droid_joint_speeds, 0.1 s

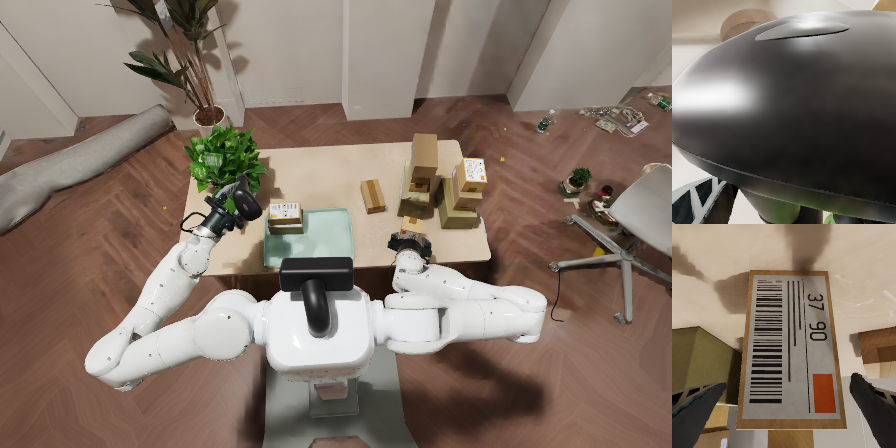R joints -68 -14 22 -127 -98 11 62, 397 -293 112, 79 -22 -57, 27 96 0, 81. L joints 134 -23 -113 -117 -2 -23 9, 444 261 335, 84 -53 10, -20 -49 -84, 49. Camera -199 -46 1256, 49 1 -87, 0 -100 -2

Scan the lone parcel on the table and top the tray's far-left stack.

[0.06, -0.21, 0.02, 0.37, 0.01, -0.08, -0.17, 0.00, 0.00, 0.00, 0.00, 0.00, 0.00, 0.00, 0.00, 0.94]
